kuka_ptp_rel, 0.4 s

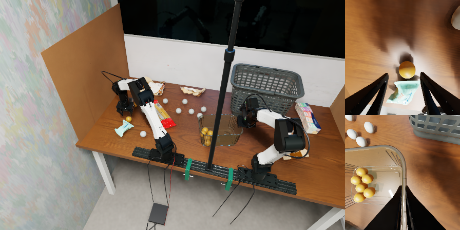R joints 20 71 41 -29 -5 7, 282 -136 122, 47 25 -85, 27 -95 -13, 7. L joints 52 129 102 -63 0 44, 257 598 59, 1 2 -100, 16 -99 -2, 60. Camera -691 41 1022, 71 18 -68, 25 -97 0

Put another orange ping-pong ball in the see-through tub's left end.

R: PTP_REL {A1 0.07, A2 -0.14, A3 -0.09, A4 -0.05, A5 0.04, A6 0.06}
R: GRIP(0.0)
L: PTP_REL {A1 0.11, A2 0.94, A3 -1.28, A4 2.16, A5 -0.05, A6 -0.01}
